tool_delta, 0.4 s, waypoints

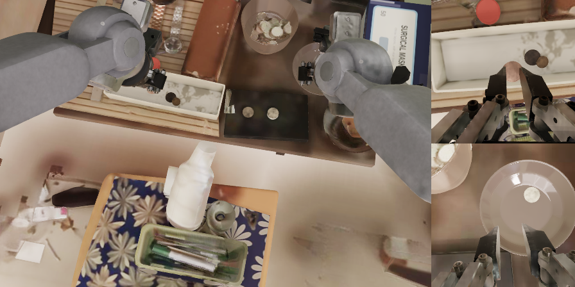R 190 893 419, 0 91 42, 100 1 -2, 26. L -123 883 389, 7 97 22, 95 0 -31, 15. Camera 950, 0 95 30, 100 0 0

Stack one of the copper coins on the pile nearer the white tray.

R523533517498500498501 L502610501498507505485
